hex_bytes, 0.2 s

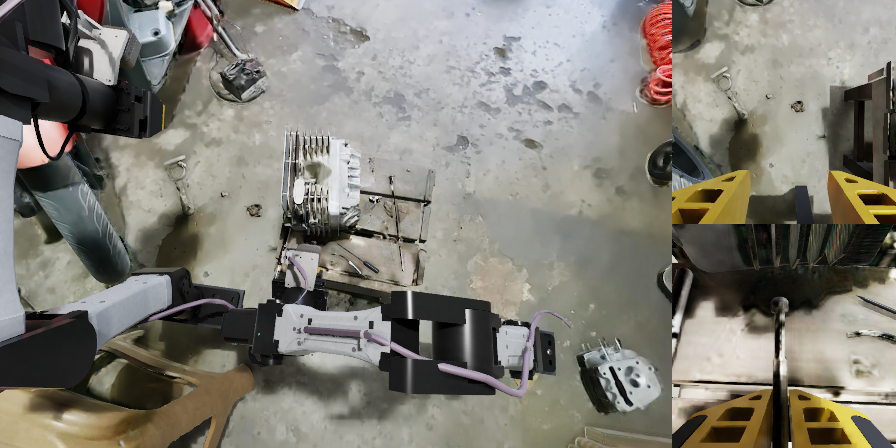R -55 709 118, 14 70 70, 99 -5 -15, 7. L -292 444 305, 5 89 45, 99 2 -15, 40. Camera 1054, 0 96 29, 100 0 0

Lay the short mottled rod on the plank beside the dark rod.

8077FF800800800800FFF8EB75181A81B7CD7CE926
